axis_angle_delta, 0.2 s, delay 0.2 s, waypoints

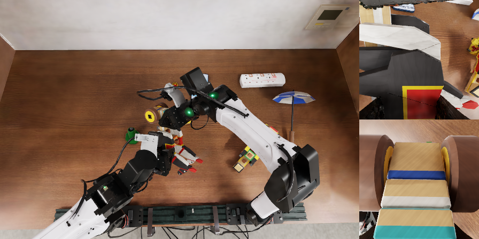R 292 63 195, -2 70 -71, 62 -55 -56, 31. L 200 58 172, 63 -50 -59, -30 -86 41, 42. Camera 14 29 860, 39 -2 -92, -2 -100 1

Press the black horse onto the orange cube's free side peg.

right position: -0.4 0.0 0.1; rotation: -0.20 0.80 0.57 0.4; gripper: 0.0
left position: 0.1 0.2 -0.2; rotation: 0.35 0.87 0.36 0.6; gripper: 0.0
